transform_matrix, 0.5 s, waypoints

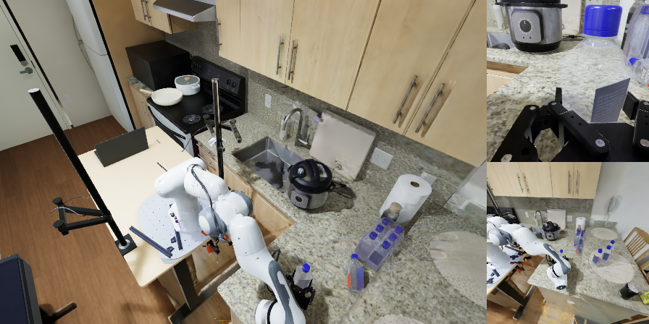R 200 -596 246, 94 31 -15, 32 -95 0, 72. Camera -324 -783 1353, 50 56 -66, 74 -67 0
matrix: 0.144 0.316 0.938 0.200 0.047 -0.949 0.312 -0.596 0.988 -0.001 -0.152 0.246; gripper: 0.072

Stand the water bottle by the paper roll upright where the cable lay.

matrix: 0.163 0.324 0.932 0.199 0.043 -0.946 0.321 -0.592 0.986 -0.012 -0.168 0.239; gripper: 0.088
